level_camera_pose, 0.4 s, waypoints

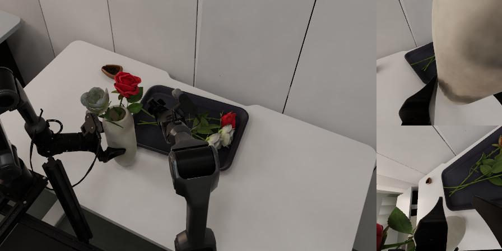R -74 992 839, -19 57 80, 61 71 -35, 62. L -226 1070 793, 82 43 37, 41 0 -91, 93. Camera 1205, 0 78 62, 100 0 0
R482748460481557580561571465062 L444768448582543537541500409093

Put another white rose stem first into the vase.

R490756468489580559520560422072 L443768448582543537541500409052
